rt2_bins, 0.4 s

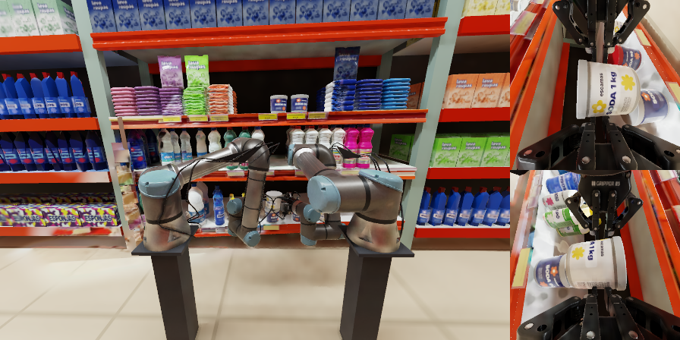R 507 -113 -195, 92 34 -18, 21 -6 97, 16. L 538 2 -190, 83 -52 -21, -20 7 -98, 15. Camera -559 14 277, 97 4 -25, 4 -100 -2

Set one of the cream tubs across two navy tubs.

0 99 124 167 128 128 148 211 90 127 166 122 128 124 210
